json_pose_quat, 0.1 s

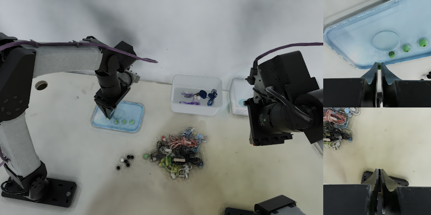R 162 -235 201, 39 11 -91, 26 -97 0, 4. L 263 174 35, 0 0 -100, -39 -92 0, 5. Camera -107 -58 715, 53 8 -85, 16 -99 0
{"right": {"position": [0.162, -0.235, 0.201], "rotation": [0.028, -0.969, -0.129, -0.207], "gripper": 0.004}, "left": {"position": [0.263, 0.174, 0.035], "rotation": [0.001, -0.980, 0.199, 0.000], "gripper": 0.005}}

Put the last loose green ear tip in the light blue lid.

{"right": {"gripper": 0.000}, "left": {"position": [0.266, 0.175, 0.018], "rotation": [0.002, -0.981, 0.194, 0.003], "gripper": 0.000}}
